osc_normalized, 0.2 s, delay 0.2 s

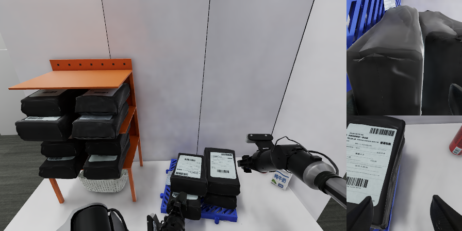R 391 -313 236, 68 -1 -74, -1 -100 0, 55. L 341 -60 95, 92 -35 -15, 14 -5 99, 84. Camera -90 -22 683, 89 -2 -45, -3 -100 -1

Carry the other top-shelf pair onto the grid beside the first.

[0.000, 0.000, 0.000, 0.000, 0.000, 0.000, -0.10, -0.003, 0.000, 0.005, -0.001, -0.007, -0.001, -0.99]
